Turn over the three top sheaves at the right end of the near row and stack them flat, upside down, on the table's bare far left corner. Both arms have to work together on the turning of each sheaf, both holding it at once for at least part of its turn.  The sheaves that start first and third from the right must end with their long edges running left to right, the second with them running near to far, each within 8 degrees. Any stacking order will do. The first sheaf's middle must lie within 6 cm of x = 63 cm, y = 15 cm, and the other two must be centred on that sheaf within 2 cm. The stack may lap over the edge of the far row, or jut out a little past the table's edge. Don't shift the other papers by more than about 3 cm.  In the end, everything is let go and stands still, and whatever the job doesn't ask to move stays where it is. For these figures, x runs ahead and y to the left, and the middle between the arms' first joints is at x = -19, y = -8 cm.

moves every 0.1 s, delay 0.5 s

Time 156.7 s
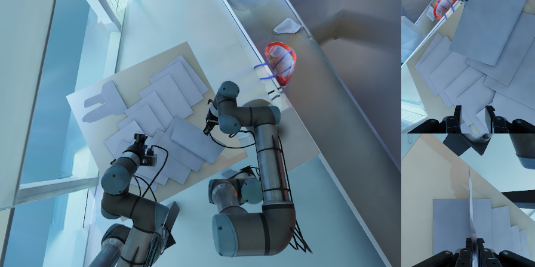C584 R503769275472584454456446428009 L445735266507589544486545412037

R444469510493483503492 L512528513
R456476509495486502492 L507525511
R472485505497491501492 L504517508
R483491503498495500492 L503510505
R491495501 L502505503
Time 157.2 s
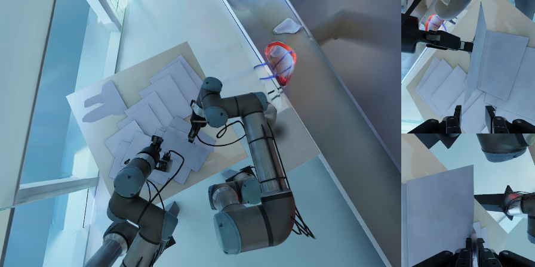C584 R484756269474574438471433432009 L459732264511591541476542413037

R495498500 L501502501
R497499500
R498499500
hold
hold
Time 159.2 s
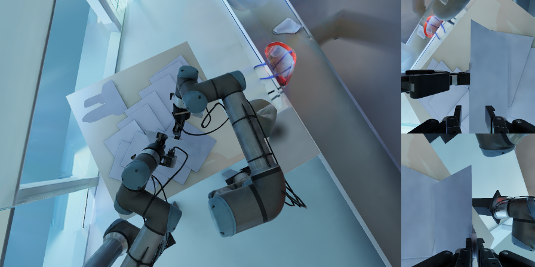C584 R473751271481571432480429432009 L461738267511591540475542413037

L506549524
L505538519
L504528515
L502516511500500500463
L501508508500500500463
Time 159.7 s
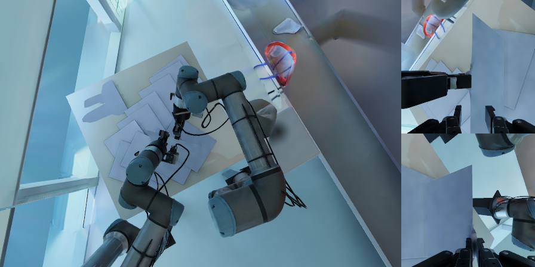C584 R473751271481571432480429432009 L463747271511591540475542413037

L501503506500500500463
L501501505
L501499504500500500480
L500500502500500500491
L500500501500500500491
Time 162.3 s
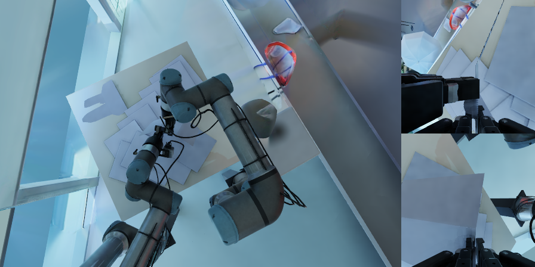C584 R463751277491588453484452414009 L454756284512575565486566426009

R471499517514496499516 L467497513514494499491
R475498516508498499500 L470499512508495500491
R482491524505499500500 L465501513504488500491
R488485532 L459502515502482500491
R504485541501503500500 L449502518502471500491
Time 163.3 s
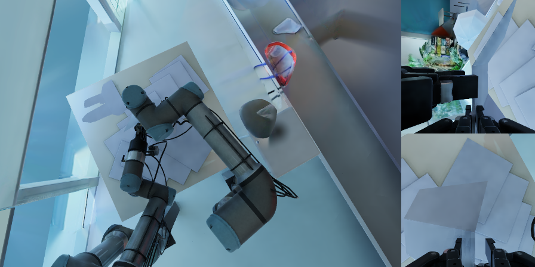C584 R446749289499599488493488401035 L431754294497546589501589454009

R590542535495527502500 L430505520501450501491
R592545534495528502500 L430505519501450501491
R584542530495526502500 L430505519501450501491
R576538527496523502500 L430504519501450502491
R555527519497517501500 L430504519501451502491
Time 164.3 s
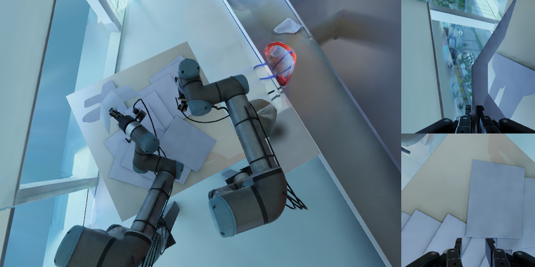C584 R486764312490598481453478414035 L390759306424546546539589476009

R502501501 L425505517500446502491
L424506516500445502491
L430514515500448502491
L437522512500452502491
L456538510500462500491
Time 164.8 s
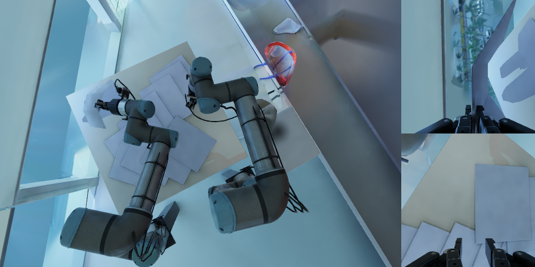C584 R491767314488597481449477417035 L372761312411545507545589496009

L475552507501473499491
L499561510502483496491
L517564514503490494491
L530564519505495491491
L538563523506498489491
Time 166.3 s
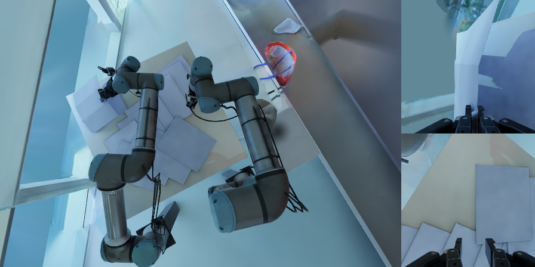C584 R492767314489597480449477417035 L366802329432562460553578532009

L503506501500500499514
L505501503
L514498508
L522497512
L524488512501505499500
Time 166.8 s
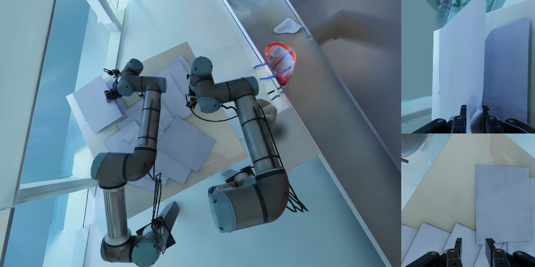C584 R492767314489597480449477417035 L369812330436567462557575534037

L523480510502509497500
L514460501503518493500
L505440492505525489500
L497431486505529488500
L493427481505531487500
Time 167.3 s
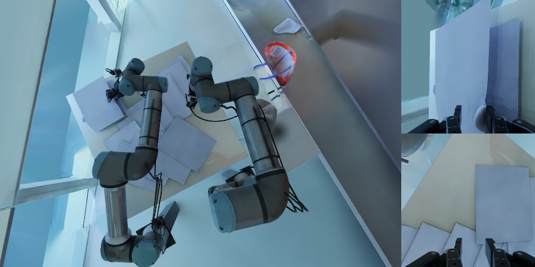C584 R492767314489597480449477417035 L373812332436567462558574533037

L492441483504525490500
L493456486503519492500
L495472491502512495500
L497484495501506497500
L498491497500503499500
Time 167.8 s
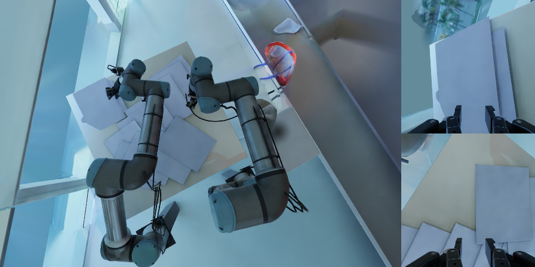C584 R492767314489597480449477417035 L376798332436574479571567522037

L499495498
L499496499
L499497499
L499497499
L499498499
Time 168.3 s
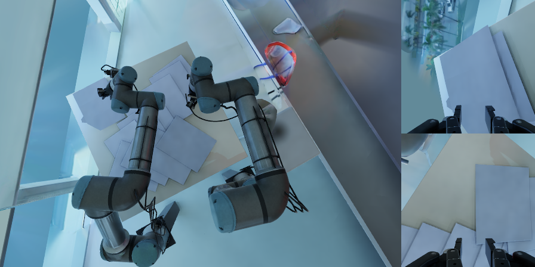C584 R492767314489597480449477417035 L374788329439579490578562512037

hold
hold
hold
hold
hold
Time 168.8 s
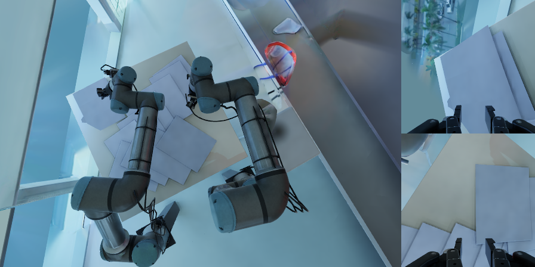C584 R492767314489597480449477417035 L374787328439579491578562511037

R500502499
R500504497
R502520489503500499500
R504536480504500498500
R507557469507500496500
R509574461509500494500
R511585454510500493500
R512592450511499493500
R512594449511499493500
R512593449511499493500
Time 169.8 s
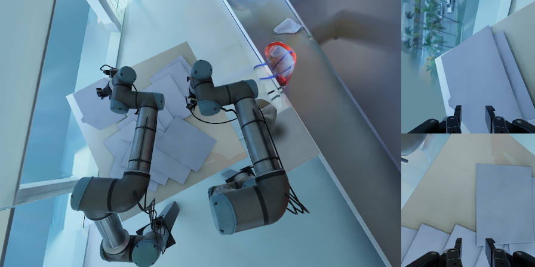C584 R492772311489598483449480417035 L374787328439579491578562511037

R510582458509499494500
R509571466507500496500
R506555477504500497500
R505542485
R503529491
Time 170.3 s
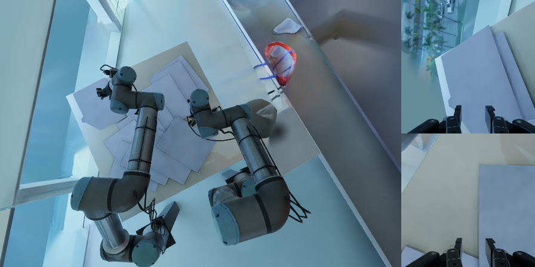C584 R495798298496600494448493415035 L374787328439579491578562511037

R502520495
R501512497
R501508498
R501505498
R501503498
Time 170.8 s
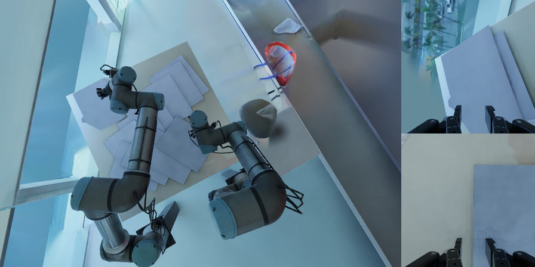C584 R497816290500600500448500414035 L374787328439579491578562511037

R501502498
R501502498
R501501498
hold
hold
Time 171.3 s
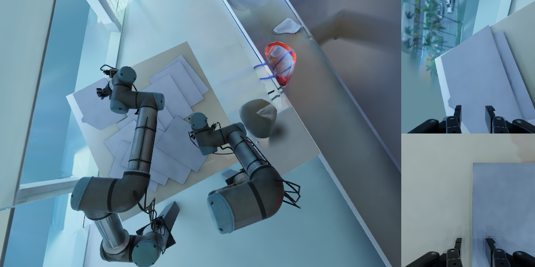C584 R497819290500600500448500414035 L374787328439579491578562511037

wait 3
R500500501500500500464 L501499499500501500500
R500500501500500500464 L502498498501502499500
R500500501500500500464 L511489487501510499500
L519479476501518498500
R500500501500500500479 L531467461500528497500
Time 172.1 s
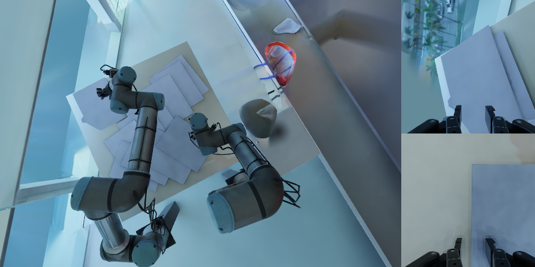C584 R497820289500600500448500414035 L374787328439579491578562511037

R500500501500500500492 L540458449500536496500
R500497501500500501492 L547452440499542495500
R500493500499500501492 L551448434499546495500
R500479501496500503492 L553446431499548495500
R500464501494500504492 L553446430498549495500
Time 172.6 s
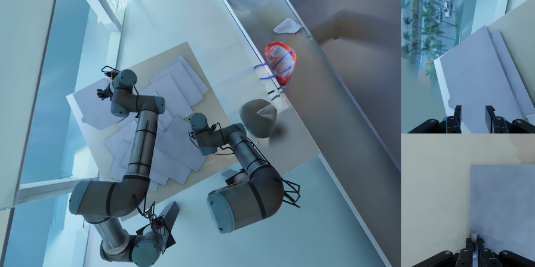C584 R497820289500600500448500414008 L377785325439579497579561504037

R498446498490500506492 L554446430498549495500
R497432494487500508492 L554446429497549495500
R491420485483500511492 L555446429497549496500
R486412476481500512492 L555446429497549496500
R479409464479500514492 L555446429496550497500
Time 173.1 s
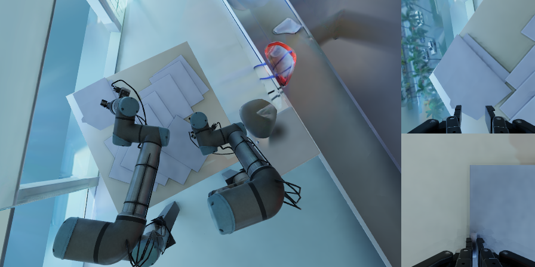C584 R497817289499600498448497414009 L392769307448583522576556467037

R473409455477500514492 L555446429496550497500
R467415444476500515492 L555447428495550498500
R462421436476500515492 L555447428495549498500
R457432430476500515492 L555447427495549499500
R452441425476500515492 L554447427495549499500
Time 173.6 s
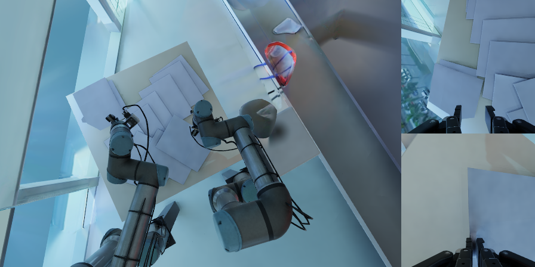C584 R495795286489598481450479416009 L408753286469586540552551432037

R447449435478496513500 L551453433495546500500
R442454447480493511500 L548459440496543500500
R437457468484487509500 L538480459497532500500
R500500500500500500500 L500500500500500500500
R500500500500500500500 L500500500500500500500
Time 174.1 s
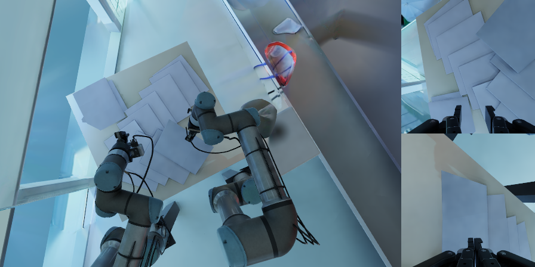C584 R484772268475587458455451425000 L425737265494589545512546412037

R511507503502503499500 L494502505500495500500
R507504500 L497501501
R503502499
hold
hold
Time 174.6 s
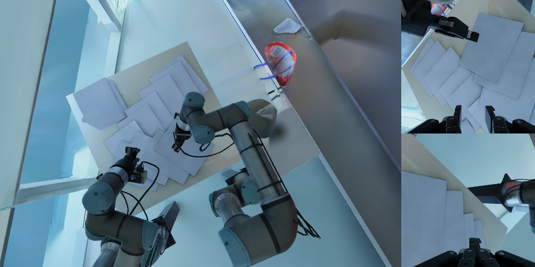C584 R472762257471578445464438431000 L435729254507590543486543411037

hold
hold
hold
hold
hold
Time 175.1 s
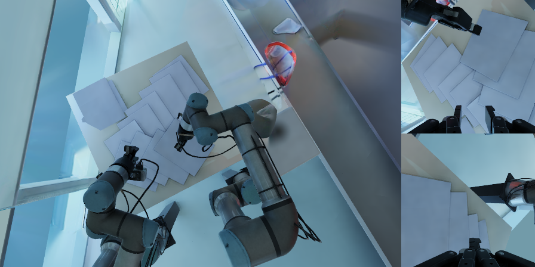C584 R474763258471579446462438431000 L434730254506590542488543410037

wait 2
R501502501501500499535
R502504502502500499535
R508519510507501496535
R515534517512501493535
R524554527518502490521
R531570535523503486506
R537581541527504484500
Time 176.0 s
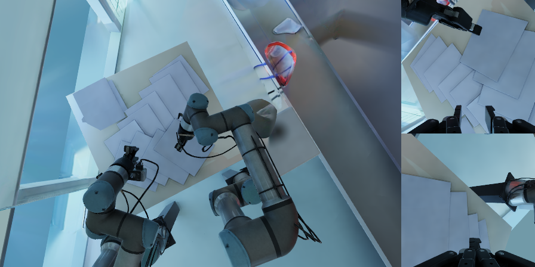C584 R474764258470579446462439431000 L434729254506590542488543410037

R540588545530505483500
R541591546530505482500
R542591546531505482500
R538581541527504483500
R533571536524504485500
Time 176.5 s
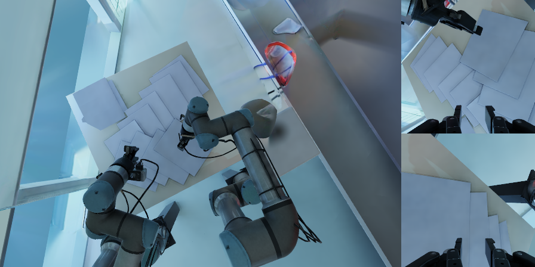C584 R480778265478589461455455423035 L434729254506590542488543410037

R524550525517503489500
R516533516511502493500
R509518508506501496500
R505509503503500498500
R502505501
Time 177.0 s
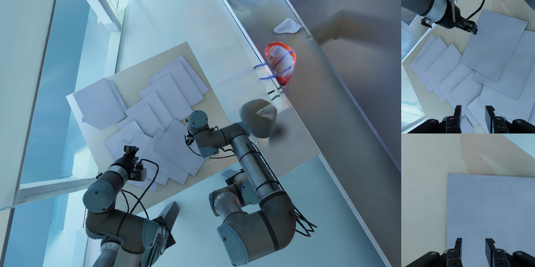C584 R492804279494599491446489416035 L434729254506590543488543411037

R501503500
hold
hold
hold
hold
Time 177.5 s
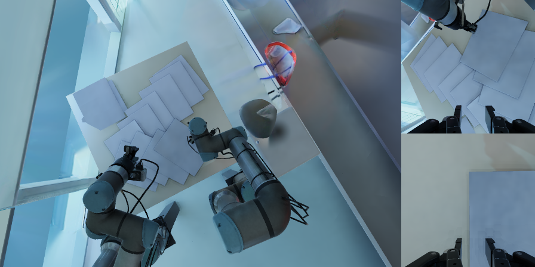C584 R496812283499600500445500417035 L434729254506590543488543411037

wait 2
R499500500
R498505500
R496510501
R497516501
R497520501
R499519500
R499516500
R500511500
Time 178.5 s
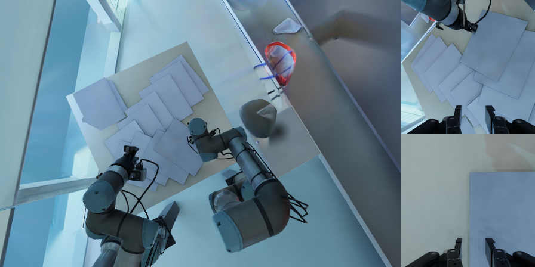C584 R496813283500600500445500416035 L434729254506590543488543411037

R500507500
R500504500
R500502500
hold
hold
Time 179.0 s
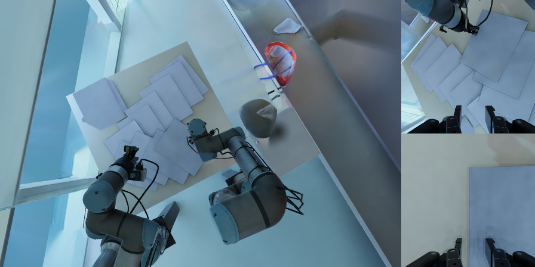C584 R495818283500600500445500416035 L434729254506590543488543411037

hold
hold
R500500500500500500465
R500500500500500500465
R500501500500500500465 L500501500500501500500
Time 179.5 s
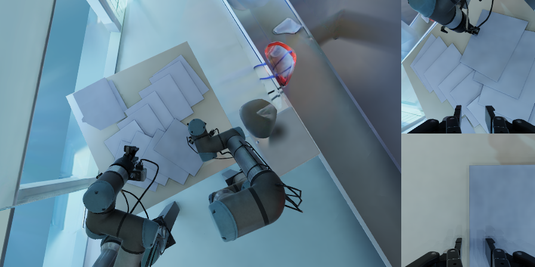C584 R495819283500600500445500417035 L434729254506590543488543411037

R500502500 L500502500
R500502500500500500479 L500503500500502500500
R500501500500500500492 L500504500
R500499500500500500492 L500505499500503500500
R500497500500500500492 L500505499500503500500
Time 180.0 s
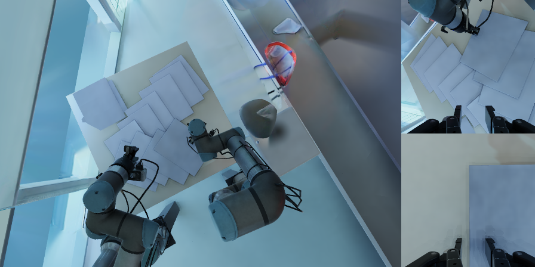C584 R495819283500600500445500417021 L434729254506590542488543411037

R501485500497500501492 L500505499500503500500
R501473501495500503492 L500505499500503500500
R500454500492500505492 L500505499
R499440499489500507492 L500505499500503500500
R494425491486500510492 L500505499500503500500
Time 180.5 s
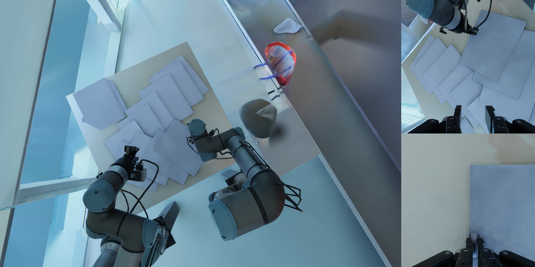C584 R495820283500600500445500417008 L434731254507590542485543411037

R489415484483500512492 L500505499500503500500
R482410473480500514492 L500505499500503500500
R476408463479500515492 L500505499500503500500
R469412452477501515492 L500506499500503500500
R464416444477501516492 L500506499
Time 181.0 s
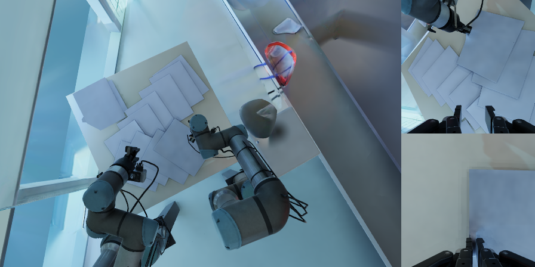C584 R495809282495600493445491417008 L434732253508591542483542411037

R458425435477501516492 L500506499500503500500
R453433429477500516492 L500505499
R448443433478498514492 L500505499500503500500
R444451440479495513492 L500505499500503500500
R439456462482490510492 L500505499500503500500
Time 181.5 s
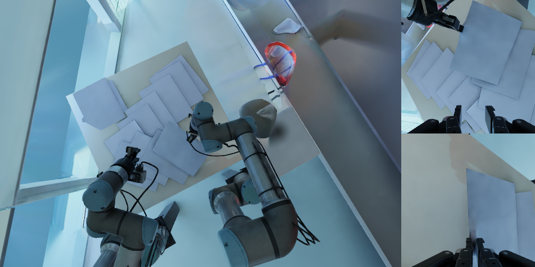C584 R488783272481594471448466422008 L434734253509591541480542412037

R435458482485486508492 L500505499500503500500
R432460500488483506492 L500505499500503500500
R430460511490480505492 L500505499500503500500
R437465515492481504492 L500505499
R444470516494483503492 L500504499
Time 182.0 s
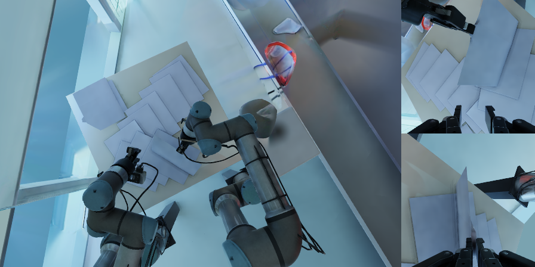C584 R473765253469581450457441432008 L434735253510591541477542412037

R460479512496488502492 L500503499
R473486508497492501492 L500502500
R485492504498495501492
R492496502
R496497501
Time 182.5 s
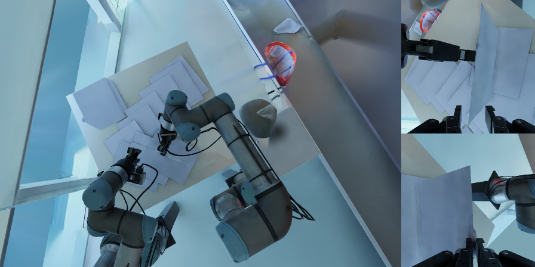C584 R453753254475573436473431433008 L434737252511591540474542413037

R498498500
hold
hold
hold
hold
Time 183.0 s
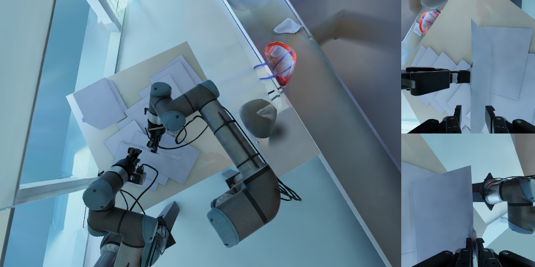C584 R447750256479571433478429433008 L434738252512591540474542413037

hold
hold
hold
hold
hold
